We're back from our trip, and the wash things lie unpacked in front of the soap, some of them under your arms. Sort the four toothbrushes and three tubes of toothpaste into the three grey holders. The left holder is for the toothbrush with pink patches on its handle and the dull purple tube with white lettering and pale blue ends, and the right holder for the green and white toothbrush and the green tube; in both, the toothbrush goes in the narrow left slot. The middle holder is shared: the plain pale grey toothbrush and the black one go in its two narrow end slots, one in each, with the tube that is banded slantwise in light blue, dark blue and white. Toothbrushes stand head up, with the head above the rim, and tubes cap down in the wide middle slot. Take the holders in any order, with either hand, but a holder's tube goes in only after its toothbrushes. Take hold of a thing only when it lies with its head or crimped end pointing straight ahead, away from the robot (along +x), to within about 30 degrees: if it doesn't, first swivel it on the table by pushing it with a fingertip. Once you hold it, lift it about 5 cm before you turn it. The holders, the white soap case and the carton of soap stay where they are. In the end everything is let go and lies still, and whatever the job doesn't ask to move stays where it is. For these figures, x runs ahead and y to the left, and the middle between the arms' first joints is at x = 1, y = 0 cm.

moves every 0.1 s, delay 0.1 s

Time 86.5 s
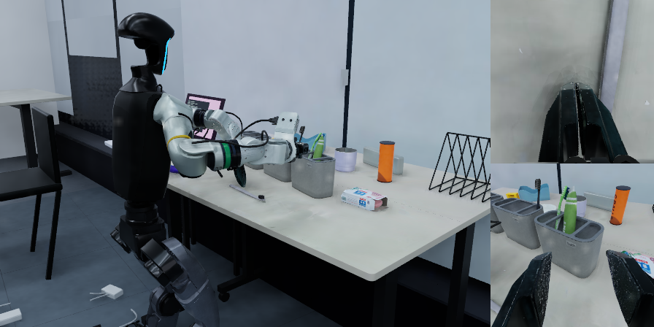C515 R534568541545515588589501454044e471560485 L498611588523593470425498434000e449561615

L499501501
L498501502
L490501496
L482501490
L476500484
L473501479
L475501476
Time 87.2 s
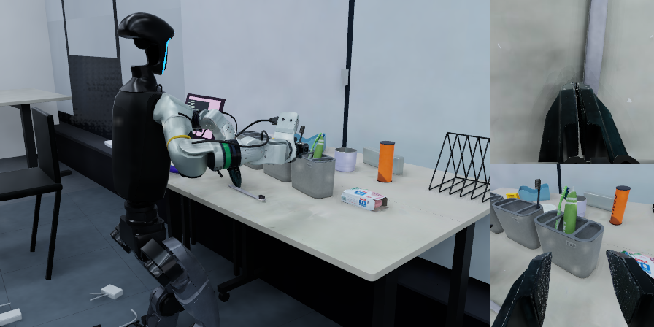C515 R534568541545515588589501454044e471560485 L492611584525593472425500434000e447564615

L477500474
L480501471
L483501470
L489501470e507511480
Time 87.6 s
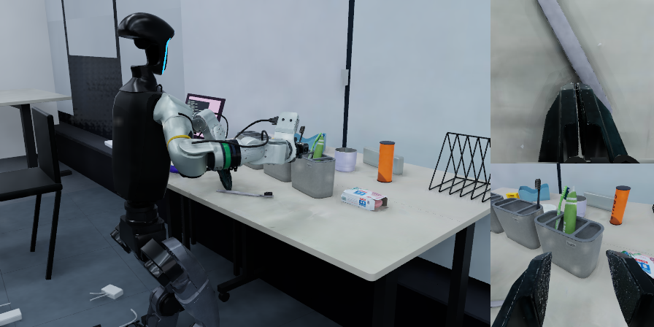C515 R534568541545515588589501454044e471560485 L487611577524593472425499434000e446569612

L492501470e511504482
L495501473
L497501476
L498501486
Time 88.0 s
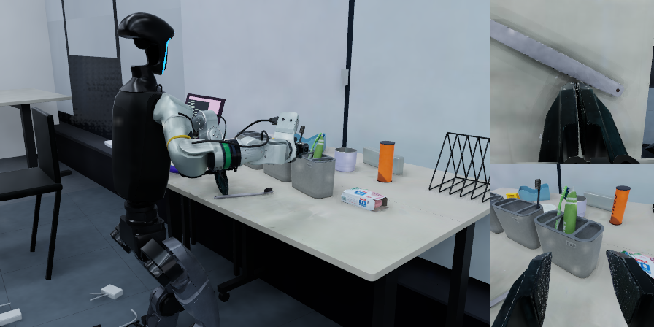C515 R534568541545515588589501454044e471560485 L485611566524593472425499434000e449571605

L497501493
L496491503
L495482508
L508480508498495502500
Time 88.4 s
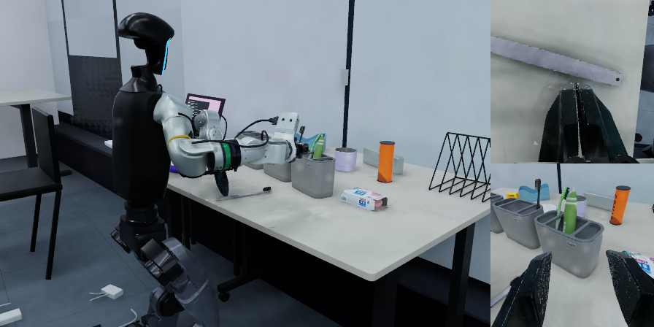C515 R534568541545515588589501454044e471560485 L486610566524593473425500434000e451570604

L522485508497488502500
L524492507498487502500e511481501
L528494507498485501514e511481499
L531497505498483502506
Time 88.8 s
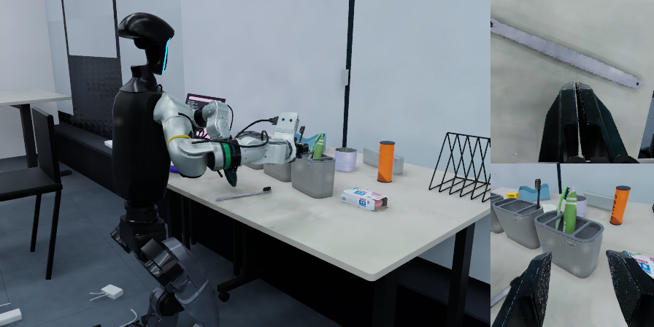C515 R534568541545515588589501454044e471560485 L494604570527593477435500424003e455563605

L523500506498486502500
L521499504498485501500
L523498505499481500500
L524497505500477500507e509490487
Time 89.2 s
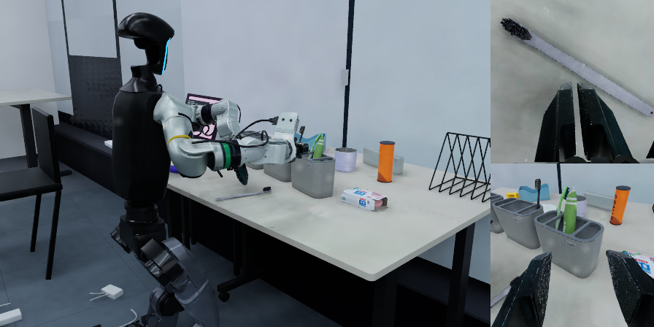C515 R534568541545515588589501454044e471560485 L501604572529594481449498414003e458559603

L521497504499477500507e508490488
L516497500498477501510
L514499499499477501507
L513497498498477501510
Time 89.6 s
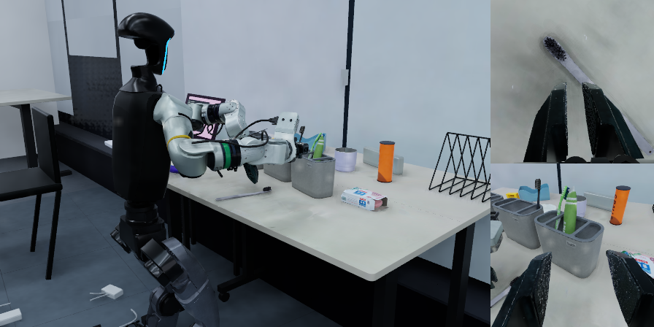C515 R534568541545515588589501454044e471560485 L509603573533594492477500403014e461557597

L512496500499476500507
L511496499499476500510
L510496498499477500507
L506498499499485501500
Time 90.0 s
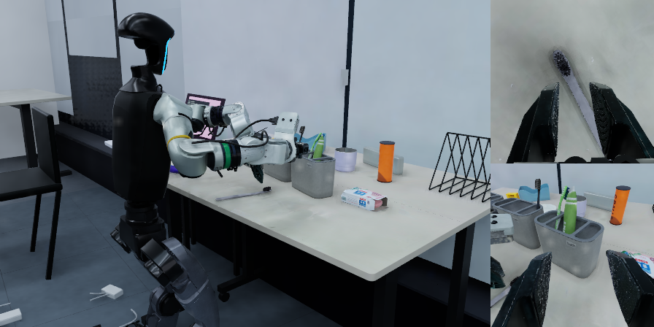C515 R534568541545515588589501454044e471560485 L512602573534594502505500400026e462557592

L507498500499486500507
L507498498499484500507e502498485
L507498500500485500500e501498486
L507498500501486500506
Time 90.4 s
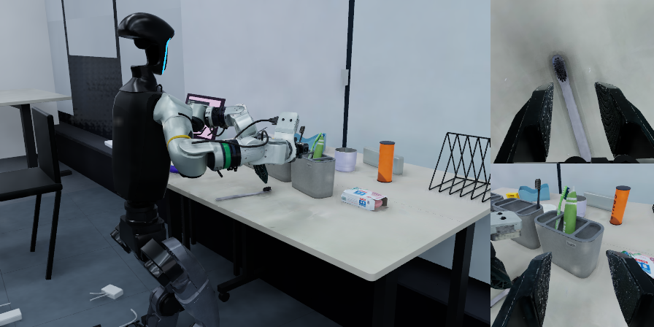C515 R534568541545515588589501454044e471560485 L514602570532595505522498402033e463556588

L507498504502485499505
L505499504501489499500
L503499501500495499500
L503498500
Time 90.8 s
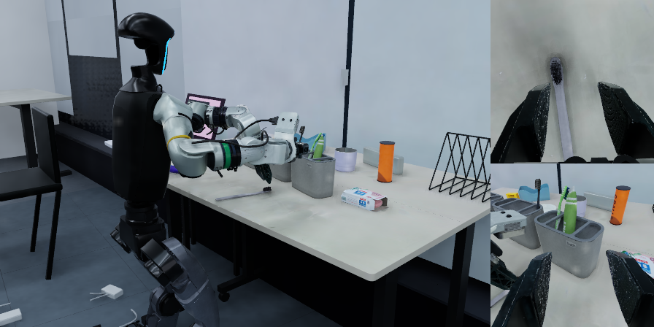C515 R534568541545515588589501454044e471560485 L515602571530595509534498406037e463554584

L502498501
L502499500
L502498499
L502499500
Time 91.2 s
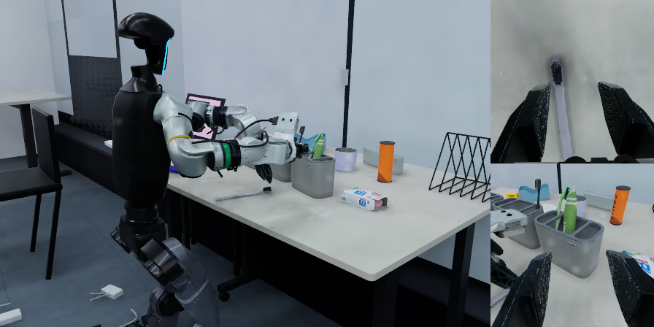C515 R534568541545515588589501454044e471560485 L516601571531595510535499406037e464554584

L501499500
hold
hold
hold
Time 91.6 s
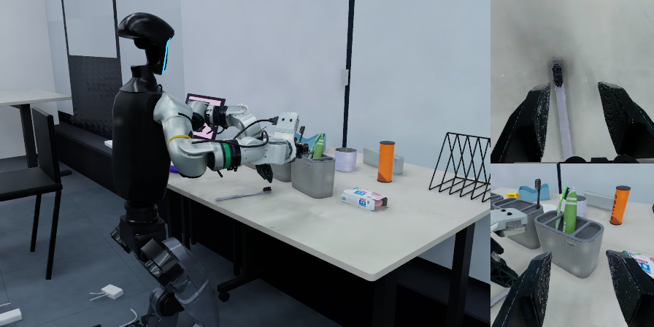C515 R534568541545515588589501454044e471560485 L516601572531594510535499406037e463556584

L499503503502497497500
L498507507503494493500
L496514508503494491500
L496517510505494490500
L495517507504497493500
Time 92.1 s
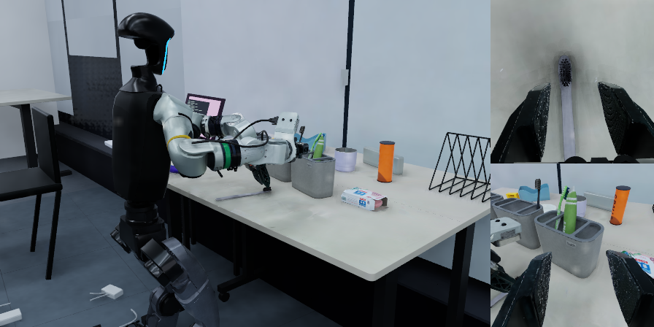C515 R534568541545515588589501454044e471560485 L513608574536592515541499409037e459564587

L495515503502499496500
L498508502
L500504501
L500502501501499500463
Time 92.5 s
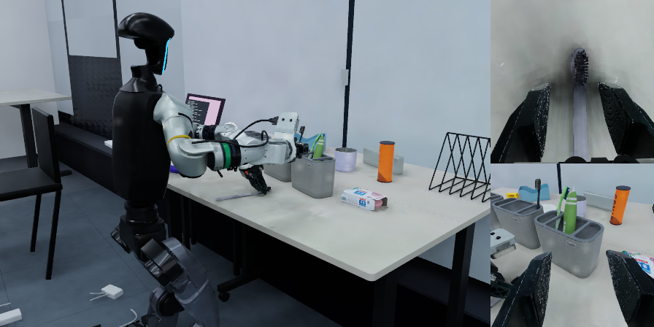C515 R534568541545515588589501454044e471560485 L512611575539590517542500409037e456569588

L499502502500499500463
L499502502501499500477
L499502501500500500489
L499502502500500501489
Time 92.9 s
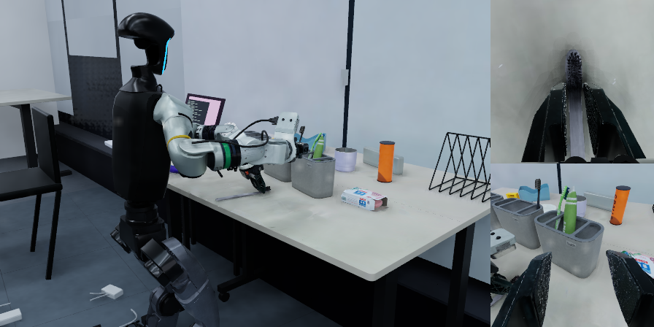C515 R534568541545515588589501454044e471560485 L512611575539590517542499409012e457569588

L499501501500500501489
L503487501
L508473500
L512463497
L511462493
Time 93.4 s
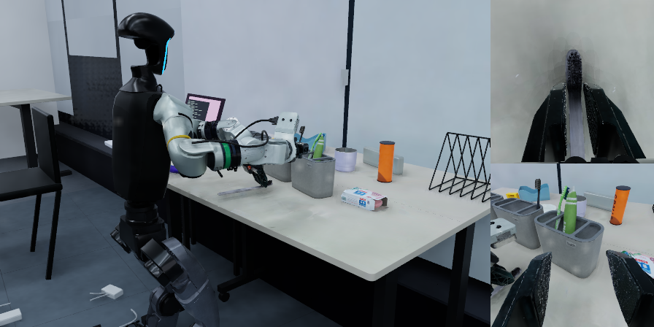C515 R534568541545515588589501454044e471560485 L515604576540589520543502410012e459565587

L506477495
L501491495
L499499496
L500498495
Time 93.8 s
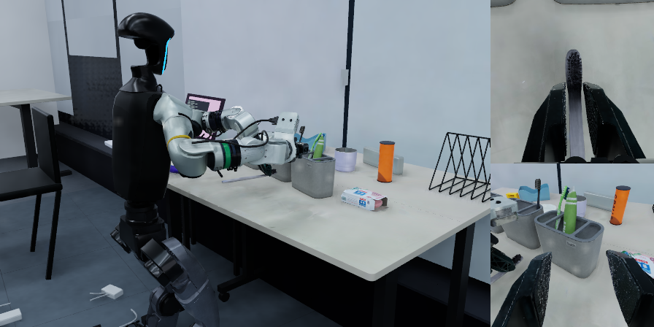C515 R534568541545515588589501454044e471560485 L517598576539590520543501410012e461560587

L500497495
L501497496
L501498497
L501498498
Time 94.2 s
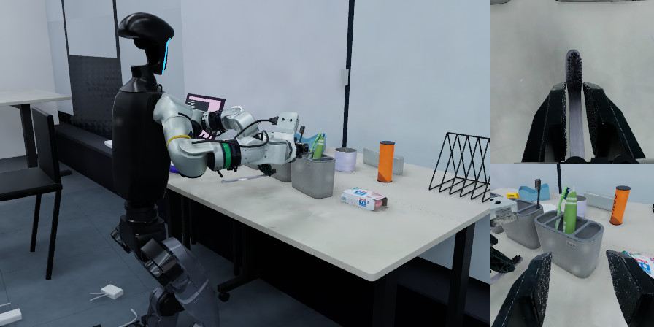C515 R534568541545515588589501454044e471560485 L517598575539590519543501410012e461561587

hold
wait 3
L498492508503500494490
L496484517506500488490
L495475524508501481490
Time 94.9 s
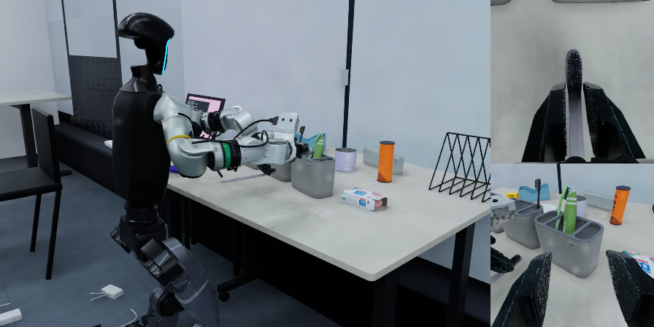C515 R534568541545515588589501454044e471560485 L516597576541589519542500409012e460562588

L495469529510501479490
L494467528511502477490
L494467528511502477490
L493468529511501478490
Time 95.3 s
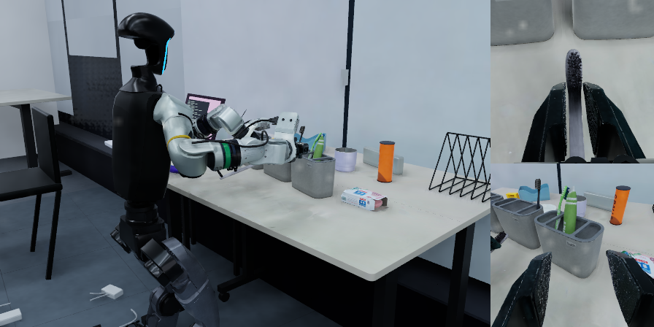C515 R534568541545515588589501454044e471560485 L513587588564572528541499409012e453571597

L493468529511501478490
L493469528511501478490
L493469529510501478490
L492469530510500478490
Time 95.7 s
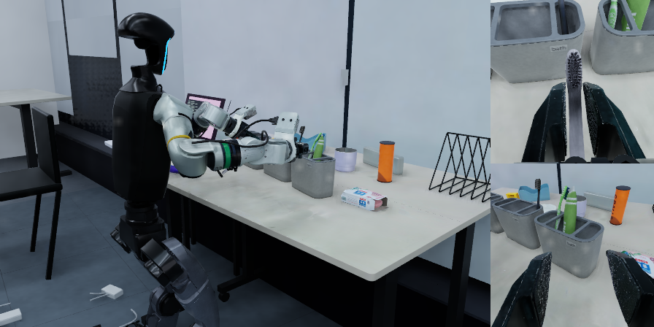C515 R534568541545515588589501454044e471560485 L511577597580549534538501408012e445575605

L492469530509500478490
L493470529508499479490
L494472527508499480490e476504513
L496481518505499487490
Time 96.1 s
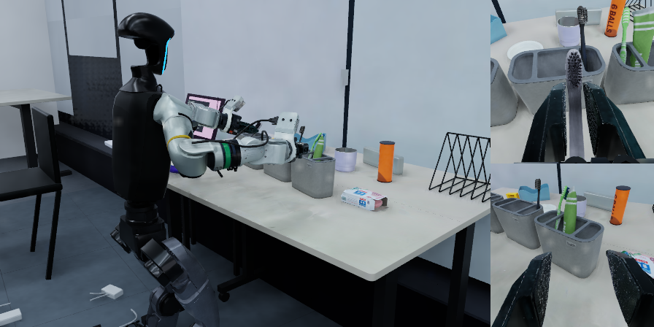C515 R534568541545515588589501454044e471560485 L508568606590526536537501407012e438576612

L498489511503498493490
L499495507501498497490
L499498507
L499499506
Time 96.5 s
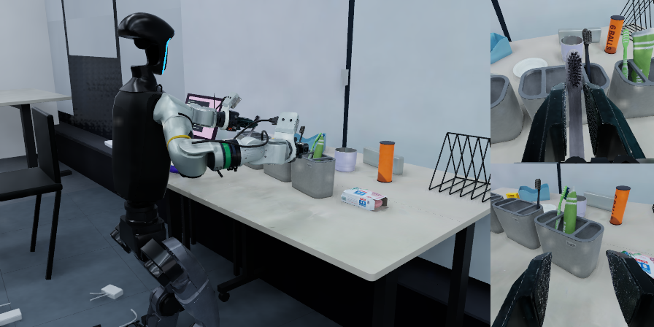C515 R534568541545515588589501454044e471560485 L508566608591520536536501407012e435576613

L499500507
L499500506
L499500504
hold
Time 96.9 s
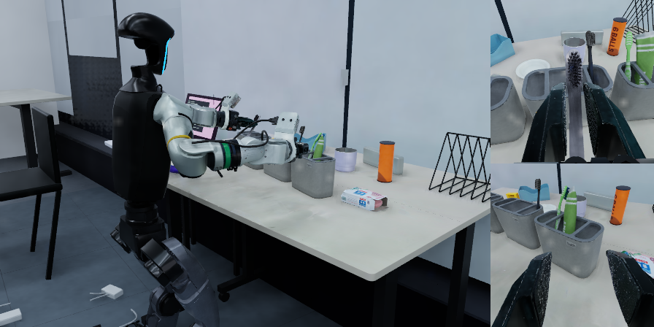C515 R534568541545515588589501454044e471560485 L508565609591519537538500407012e435576613

hold
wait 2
L508483510502500495490
L516467519504500490490
L522453528507499485490
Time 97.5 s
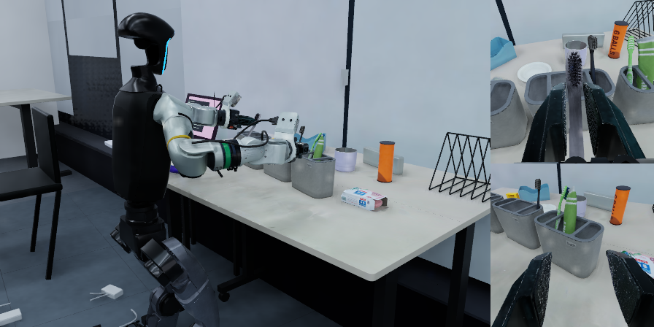C515 R534568541545515588589501454044e471560485 L510560612592514538538501407012e436574615

L525449531507499482490
L527454536508499480490
L529461539509499479490
L527474537508498481490
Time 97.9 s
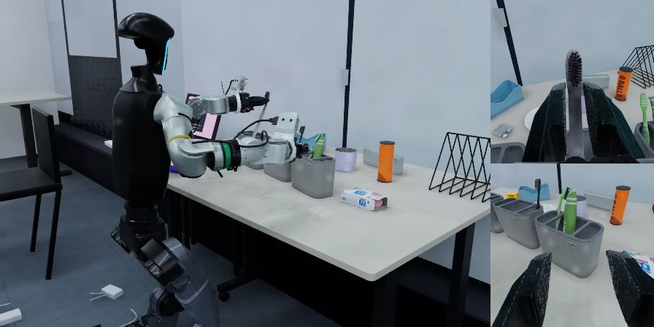C515 R534568541545515588589501454044e471560485 L519547622592493538538500408012e440569617

L525483532508499484490
L518499521505500490490
L513509516503500494490
L508519507501501498490
